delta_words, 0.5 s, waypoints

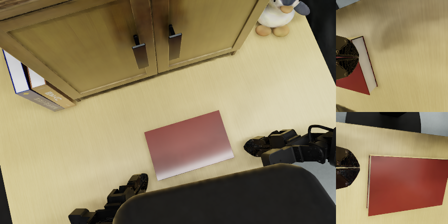R 245 886 58, -48 88 6, -29 -22 93, 0. L -75 884 -36, 29 83 48, -28 -40 87, 0. Camera 969, 0 98 18, 100 0 0

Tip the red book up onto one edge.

R right 0 L right 2 near 7 tipaway 0
